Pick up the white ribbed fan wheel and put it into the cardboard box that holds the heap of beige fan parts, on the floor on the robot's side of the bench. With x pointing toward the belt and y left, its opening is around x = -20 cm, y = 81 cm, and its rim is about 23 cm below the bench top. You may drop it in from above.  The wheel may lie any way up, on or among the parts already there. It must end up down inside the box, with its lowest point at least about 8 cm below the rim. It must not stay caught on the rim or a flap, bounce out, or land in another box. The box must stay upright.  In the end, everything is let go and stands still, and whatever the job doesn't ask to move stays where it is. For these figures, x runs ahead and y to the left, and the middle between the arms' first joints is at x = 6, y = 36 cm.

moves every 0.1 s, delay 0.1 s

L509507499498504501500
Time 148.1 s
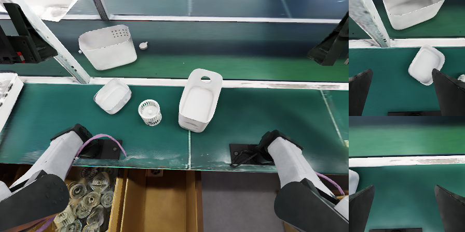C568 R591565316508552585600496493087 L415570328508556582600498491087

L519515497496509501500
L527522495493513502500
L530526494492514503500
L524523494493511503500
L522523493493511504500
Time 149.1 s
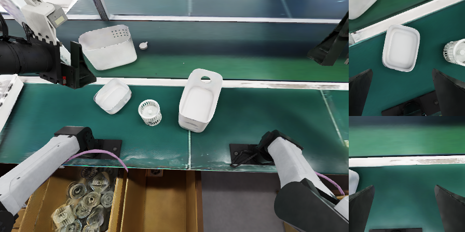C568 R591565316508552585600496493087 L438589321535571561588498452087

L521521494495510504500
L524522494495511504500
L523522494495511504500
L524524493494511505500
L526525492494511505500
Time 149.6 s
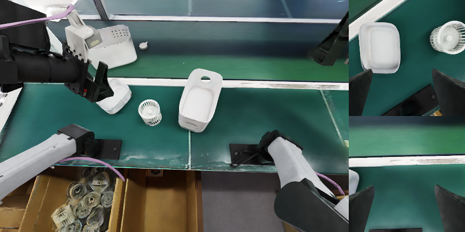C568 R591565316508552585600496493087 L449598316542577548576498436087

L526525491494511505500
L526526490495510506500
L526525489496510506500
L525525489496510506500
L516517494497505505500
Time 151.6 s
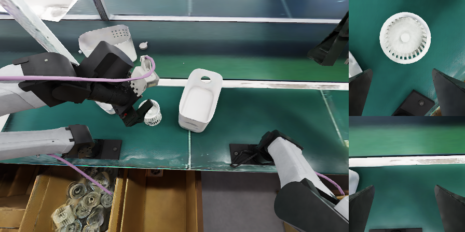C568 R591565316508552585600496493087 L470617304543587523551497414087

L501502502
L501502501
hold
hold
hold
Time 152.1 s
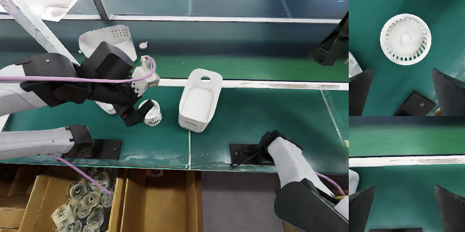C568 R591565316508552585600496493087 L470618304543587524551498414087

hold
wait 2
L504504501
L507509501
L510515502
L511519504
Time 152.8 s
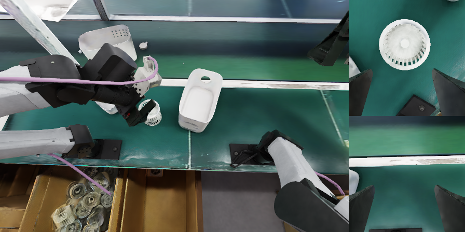C568 R591565316508552585600496493087 L473620305545586524551498414087

L511521506
L511523507
L511521507
L510521506
L507518505
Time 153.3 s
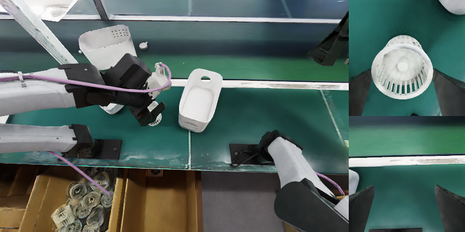C568 R591565316508552585600496493087 L479629308544587524551498414087

L506515504
L504510503
L502507502
L501504501
L500502501
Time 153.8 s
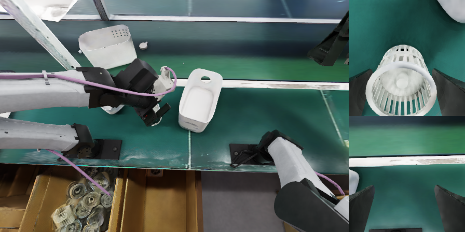C568 R591565316508552585600496493087 L481633309543587524551498414087

L500502501
hold
L500502500499500501460
L500502500499500501460
L500501501500500500460
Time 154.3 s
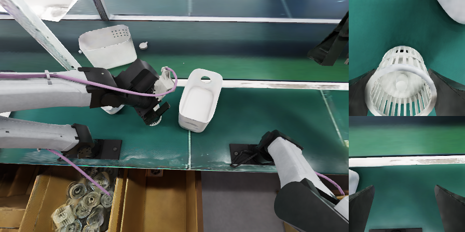C568 R591565316508552585600496493087 L481634309543587524551498414075

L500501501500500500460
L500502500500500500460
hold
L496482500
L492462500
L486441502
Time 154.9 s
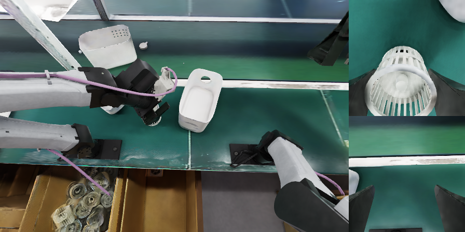C568 R591565316508552585600496493087 L477633307537591520551498414075

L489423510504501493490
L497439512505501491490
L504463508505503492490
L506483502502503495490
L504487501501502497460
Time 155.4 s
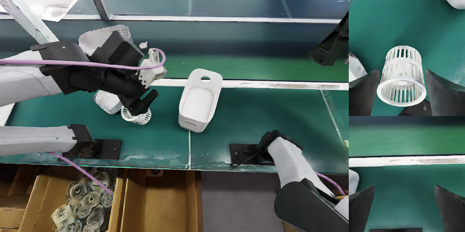C568 R591565316508552585600496493087 L473617310540589524553499415035

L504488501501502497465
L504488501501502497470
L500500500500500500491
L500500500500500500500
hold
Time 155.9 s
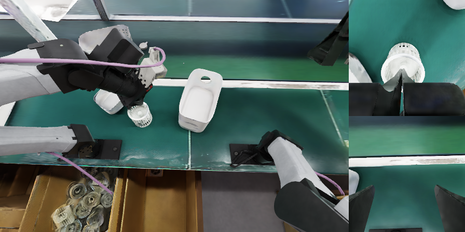C568 R591565316508552585600496493087 L474616309541588523552499414000

hold
L491504495500500500540
L483507489500500500540
L475511484500500501540
L471516482498500502540
L479515488498500503540
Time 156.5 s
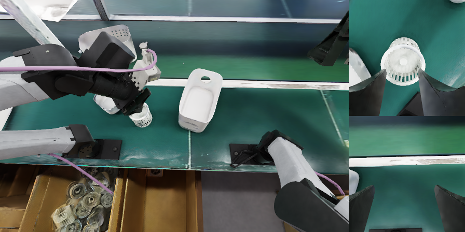C568 R591565316508552585600496493087 L469616306543587525552499414065

L488512493498500503522
L494510495498500503505
L494511495498500503500
L494511495498500503500
L494511495498500503500
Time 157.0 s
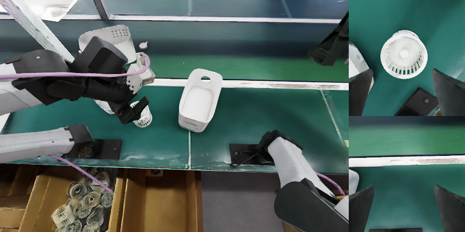C568 R591565316508552585600496493087 L467617305542588524552499414087

L498511498
L501512500
L505516503
L507518505
L507521505
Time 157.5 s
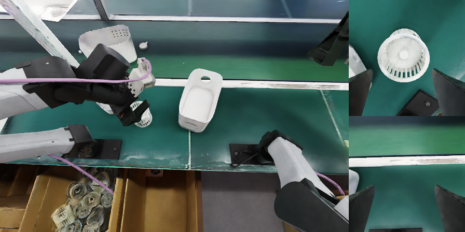C568 R591565316508552585600496493087 L467622306542588524552499414087

L507523504
L507522504
L506522503
L505518503
L504516502
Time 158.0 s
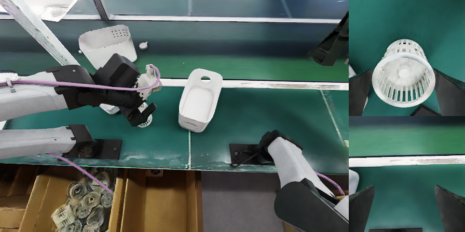C568 R591565316508552585600496493087 L470631308541588523552499414087

L503511501
L502508500
L502505500
L502504501
L502504500
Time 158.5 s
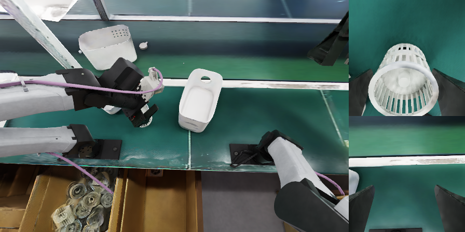C568 R591565316508552585600496493087 L471633308540589523552499414087

L501503500
L501503500500499500460
L501503500500499500460
L501504500500499500460
L501503500500499500460
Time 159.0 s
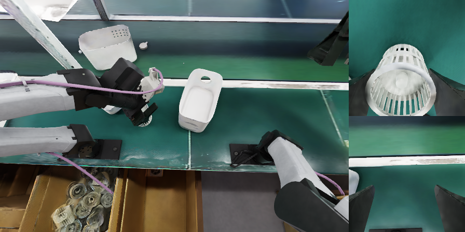C568 R591565316508552585600496493087 L471633308540588523552499414075

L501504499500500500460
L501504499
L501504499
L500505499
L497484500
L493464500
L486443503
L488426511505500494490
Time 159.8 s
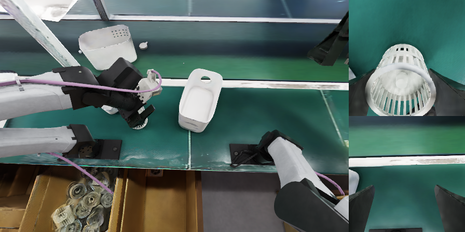C568 R591565316508552585600496493087 L465629305534592519553498415074

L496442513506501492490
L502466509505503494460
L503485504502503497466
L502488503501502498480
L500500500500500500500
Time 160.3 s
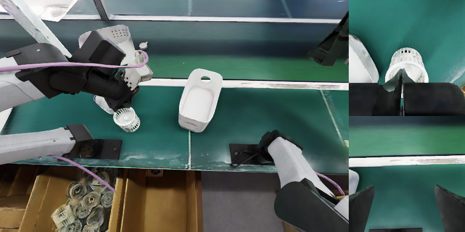C568 R591565316508552585600496493087 L464617308539589523553499415000

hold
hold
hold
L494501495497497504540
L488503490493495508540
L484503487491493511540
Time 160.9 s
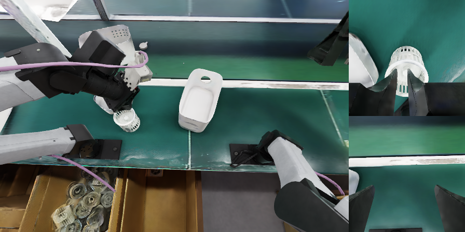C568 R591565316508552585600496493087 L461618305534592519554497416040

L486498488492493511540
L489495491494493510536
L490494493496493509518
L495494498499494505507
L499493502501496502505
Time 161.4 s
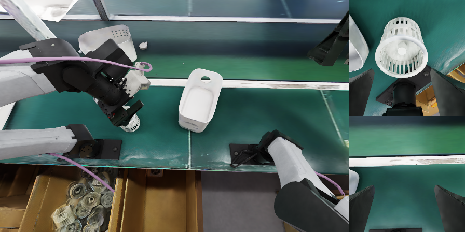C568 R591565316508552585600496493087 L454621299517598508561496421085

L502493504502498500500
L502493503
L502493503
L502493503
L502500503
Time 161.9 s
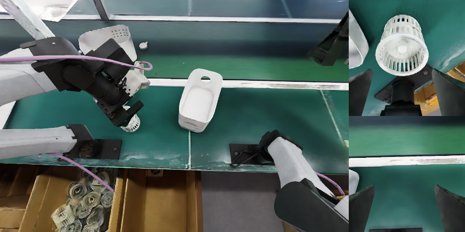C568 R591565316508552585600496493087 L454619300517598509562497422087

L501508502
L502517502
L500526501
L496533497498500503500
L495532496498500503500
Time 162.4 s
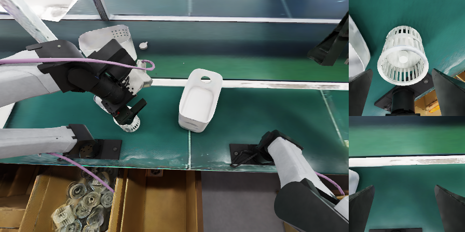C568 R591565316508552585600496493087 L457624302519597512562497422087

L495525496498500503500
L495522496498500503500
L495520496498500503500
L494520495498500503500
L494518495498500503500
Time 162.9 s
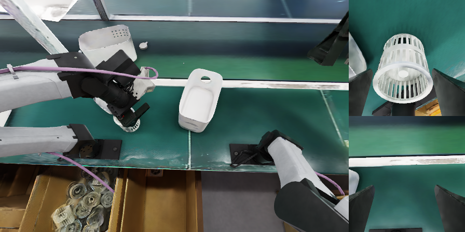C568 R591565316508552585600496493087 L458630303519598512563498422087

L494515495498501502500
L495515495498501502500
L495516495498501502500
L495517495498500502500
L494515494497500503500
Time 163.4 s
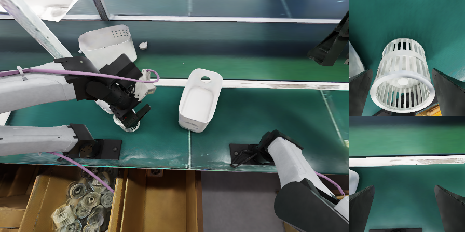C568 R591565316508552585600496493087 L458633303519597512563498422087

L493512494497500503500
L494510494498501502500
L494509495
L494508495
L494508495
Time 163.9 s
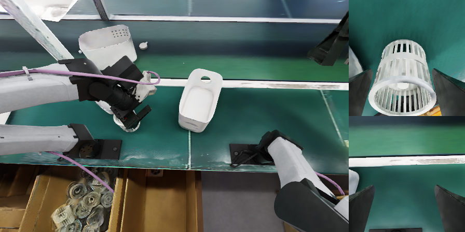C568 R591565316508552585600496493087 L457635303518598511563498422087

L495506496
L498503498
hold
hold
hold
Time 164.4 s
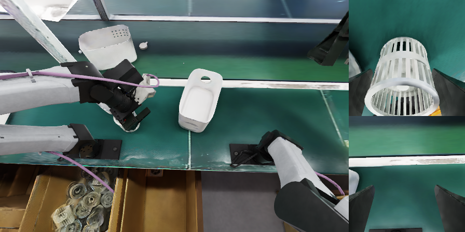C568 R591565316508552585600496493087 L456636302516598510562498422087

L500500500500500500475
L500500500500500500475
L500500500500500500485
L500500500500500500487
L500500500500500500487
L500499500500500500487
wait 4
L500496500
L500492500
L500486500
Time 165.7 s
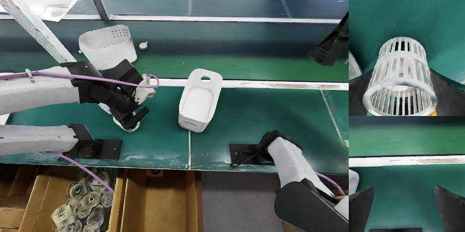C568 R591565316508552585600496493087 L456636301516598509562498422076

L503480502
L507481506502500497490
L509485508503500497490
L507491506
L506492505
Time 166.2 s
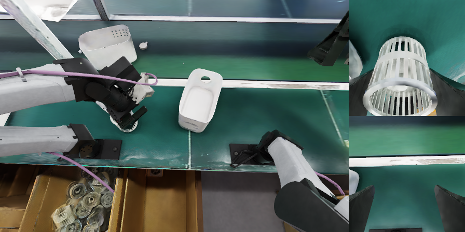C568 R591565316508552585600496493087 L455633301515598509562498422076

L506492505
L506492505
L505494504
L502497501
hold
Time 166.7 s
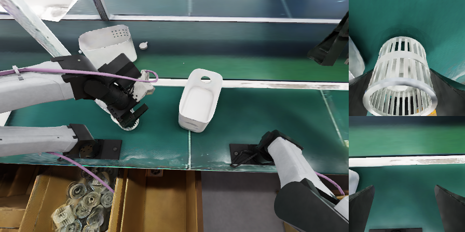C568 R591565316508552585600496493087 L456631302517598510562498422076

hold
hold
hold
L499492500500495497490
L498483500499491495490
L495472502500484491490
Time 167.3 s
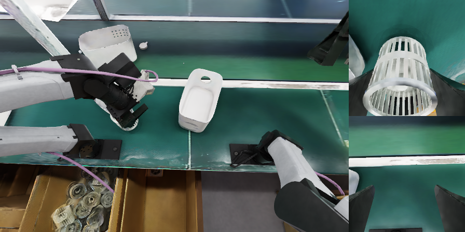C568 R591565316508552585600496493087 L455629301516598510564497423076

L493465504501479488490
L488465506502476488490
L486468507502476488490
L482473508502475490490
L479476509502476491490
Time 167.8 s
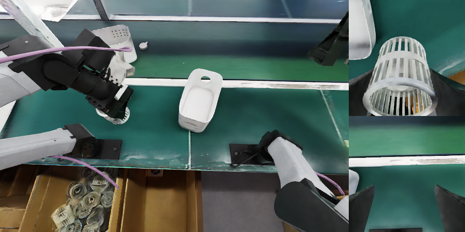C568 R591565316508552585600496493087 L449616304523595519584491446076

L476480510503476493490
L474483511504476494490
L471486511505477495490
L469488510505478496490
L467491508505479498490
